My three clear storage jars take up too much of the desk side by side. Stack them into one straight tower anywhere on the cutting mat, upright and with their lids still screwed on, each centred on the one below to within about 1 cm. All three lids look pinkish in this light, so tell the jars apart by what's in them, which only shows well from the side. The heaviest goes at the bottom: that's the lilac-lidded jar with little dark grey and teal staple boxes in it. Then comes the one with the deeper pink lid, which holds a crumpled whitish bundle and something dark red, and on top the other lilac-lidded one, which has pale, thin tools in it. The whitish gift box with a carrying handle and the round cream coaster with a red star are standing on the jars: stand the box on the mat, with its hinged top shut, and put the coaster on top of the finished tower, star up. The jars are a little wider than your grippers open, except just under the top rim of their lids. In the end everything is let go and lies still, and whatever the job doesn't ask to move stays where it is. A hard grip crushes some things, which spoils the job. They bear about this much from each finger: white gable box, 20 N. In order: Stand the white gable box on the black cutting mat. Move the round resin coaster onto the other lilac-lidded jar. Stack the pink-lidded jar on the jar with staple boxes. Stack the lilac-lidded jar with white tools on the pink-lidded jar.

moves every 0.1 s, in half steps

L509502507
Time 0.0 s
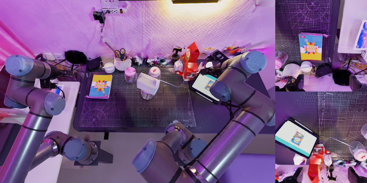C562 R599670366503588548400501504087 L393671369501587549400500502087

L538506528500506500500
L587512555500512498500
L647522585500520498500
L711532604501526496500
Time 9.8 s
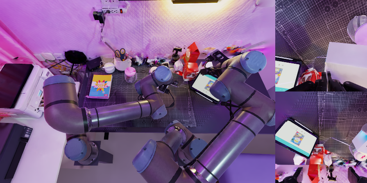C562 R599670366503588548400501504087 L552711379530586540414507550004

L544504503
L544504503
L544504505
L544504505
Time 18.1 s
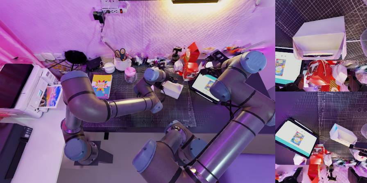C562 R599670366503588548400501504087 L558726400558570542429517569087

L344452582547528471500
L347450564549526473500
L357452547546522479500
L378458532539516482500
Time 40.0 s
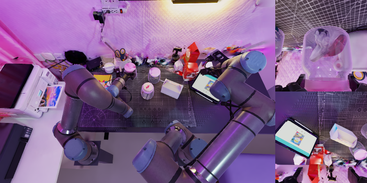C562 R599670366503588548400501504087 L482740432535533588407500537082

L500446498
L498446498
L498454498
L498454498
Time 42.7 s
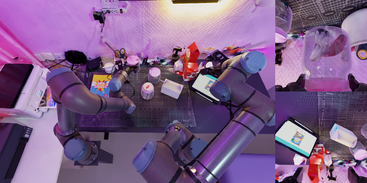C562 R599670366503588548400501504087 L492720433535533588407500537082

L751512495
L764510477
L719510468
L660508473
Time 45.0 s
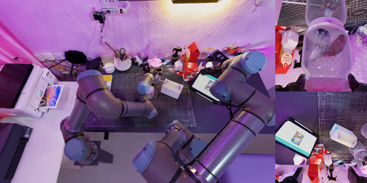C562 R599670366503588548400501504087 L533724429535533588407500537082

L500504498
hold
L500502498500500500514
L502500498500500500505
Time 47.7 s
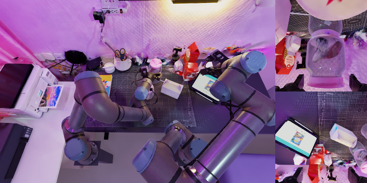C562 R599670366503588548400501504087 L529724418535533588407500537087

L488472474
L490468474
L489464476
L489464476
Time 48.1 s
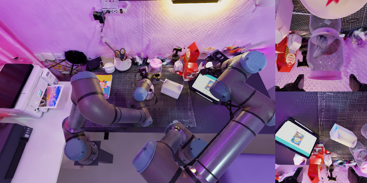C562 R599670366503588548400501504087 L528721415535533588407500537087

L489462478
L492472483
L494480489
L497488493
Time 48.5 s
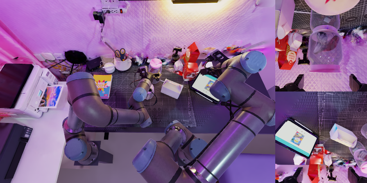C562 R599670366503588548400501504087 L527717413535533588407500537087

L499494496
L498496498
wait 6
L494500489500504500500
L474498460500516500500
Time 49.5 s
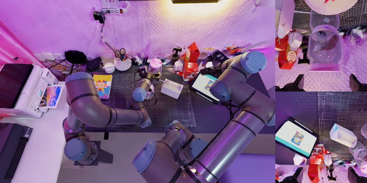C562 R599670366503588548400501504087 L526717412536533587407500538087

L447496421500532500500
L420492385500546500500
L407490365500552500500
L413490378502546500500
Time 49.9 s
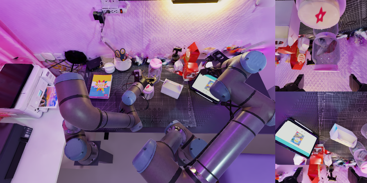C562 R599670366503588548400501504087 L519716400549533580415500552087

L435492409502534500500
L458494443502520500500
L476496470500510500500
L488498486
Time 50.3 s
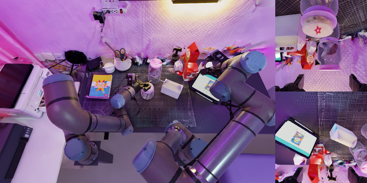C562 R599670366503588548400501504087 L513715392557533575421500561087

L495498495
hold
hold
hold
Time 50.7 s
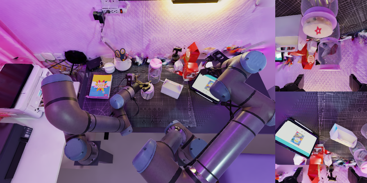C562 R599670366503588548400501504087 L512715391558533574421500562087

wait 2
L500510498500502500500
L499534492500504500500
L494570483500510500500
L488606470500514500500
L476634456500520500500
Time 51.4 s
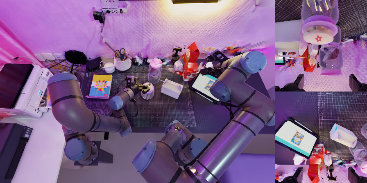C562 R599670366503588548400501504087 L511722389561533572423500564087

L466648444500522500500
L455648435500524500500
L448634431500524500500
L447610435502522500500
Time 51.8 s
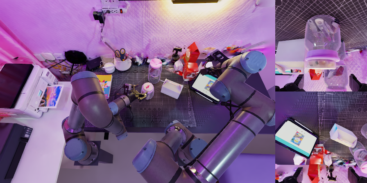C562 R599670366503588548400501504087 L507739382567533566430500571087

L455580449502516500500
L469552465502512500500
L481530479500506500500
L490516488
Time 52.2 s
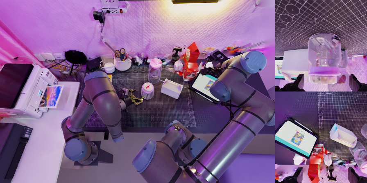C562 R599670366503588548400501504087 L503746378571532563434500575087

L495508493
L497504495
L498504498
hold
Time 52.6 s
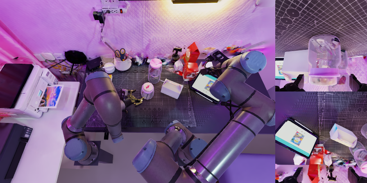C562 R599670366503588548400501504087 L502747377571533562434500575087

hold
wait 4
L507504505
L514508512
L520512517
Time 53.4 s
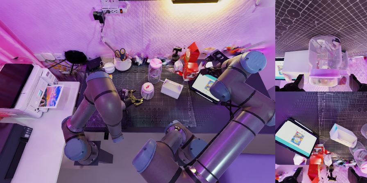C562 R599670366503588548400501504087 L503748377571533562434500575087

L523516522
L525518524
L525520524
L527518524
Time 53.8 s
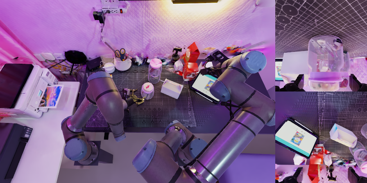C562 R599670366503588548400501504087 L506750380571533562434500575087

L527518524
L528516526
L528514526
L528510526
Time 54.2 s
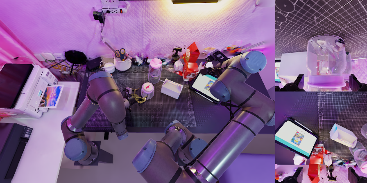C562 R599670366503588548400501504087 L509752383571533562434500575087

L528508528
L528506528
L528504528
L530502529
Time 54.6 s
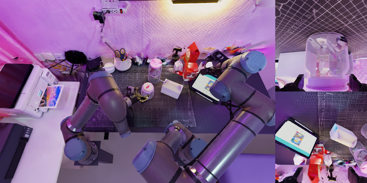C562 R599670366503588548400501504087 L513753386571533562434500575087

L530502529
L523500522
L519500519
L515500518
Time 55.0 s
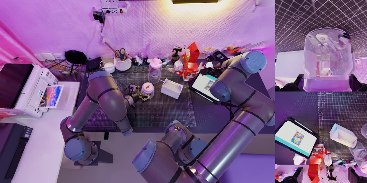C562 R599670366503588548400501504087 L516753388571533562434500575087

L514500516
L512500514
L508500511
L507500509
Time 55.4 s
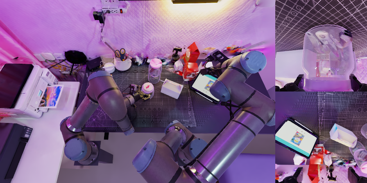C562 R599670366503588548400501504087 L517753390571533562434500575087

L503500507
L501502504
L499500504500500500487
L500500502500500500487
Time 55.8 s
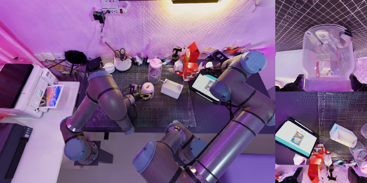C562 R599670366503588548400501504087 L518753390571533562434500575087

L500500502500500500487
hold
L500490500500500500490
L500480500500500500490
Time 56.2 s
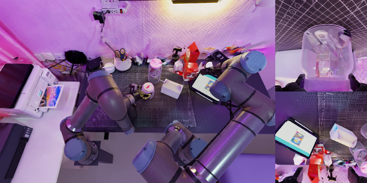C562 R599670366503588548400501504087 L518753390571533562434500575083

L500470500500500500490
L498460500
L498454500
L498452500
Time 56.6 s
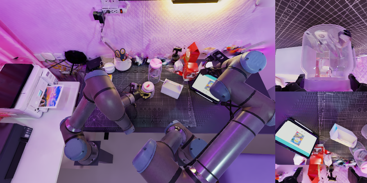C562 R599670366503588548400501504087 L518749390571533562434500575083

L498462500
L500474500
L500484498
L500490498
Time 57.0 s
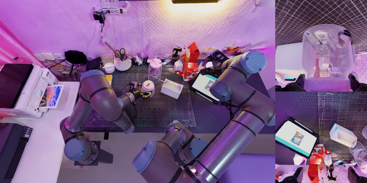C562 R599670366503588548400501504087 L518746391571533562434500575083

L500492498
L500494498
L500496498
hold
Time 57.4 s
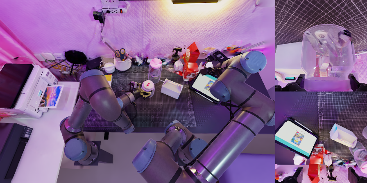C562 R599670366503588548400501504087 L518745391571533562434500575083

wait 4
L503490505
L514464516
L528424530
L540374546
